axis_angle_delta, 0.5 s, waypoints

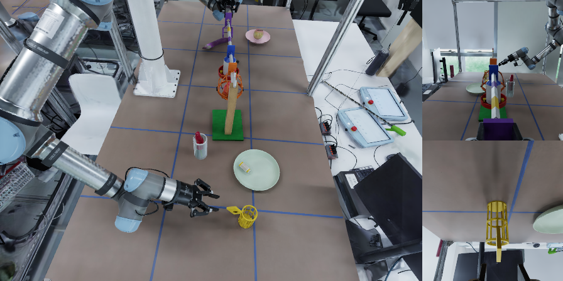R 417 -854 196, 85 0 -53, 1 100 0, 45. L 426 218 360, 6 -96 -27, -100 -6 1, 38. Camera 406 -1129 996, -2 57 -82, 100 7 2

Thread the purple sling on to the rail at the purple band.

left position: 1.0 -14.1 0.1; rotation: 1.00 0.05 0.08 3.3; gripper: 0.0
